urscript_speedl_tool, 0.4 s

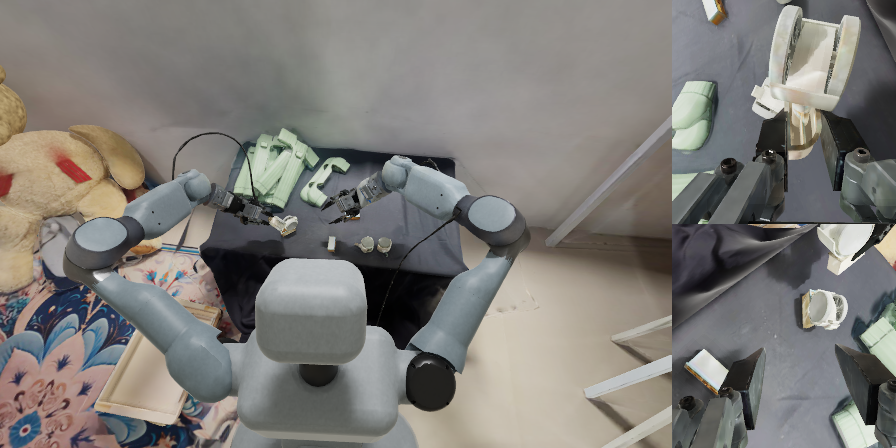R -34 973 706, -72 69 0, -49 -51 71, 48. L -217 1009 711, 68 72 10, -36 45 -82, 19. Camera 1115, 0 82 57, 100 0 0

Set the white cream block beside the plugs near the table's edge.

speedl(in_tool([-0.115, -0.011, -0.037, -0.02, 0.04, 0.51]), a=5) # right
rq_move(134) # right
speedl(in_tool([-0.105, 0.026, -0.081, 0.05, 0.16, -0.64]), a=5) # left
rq_move(255) # left
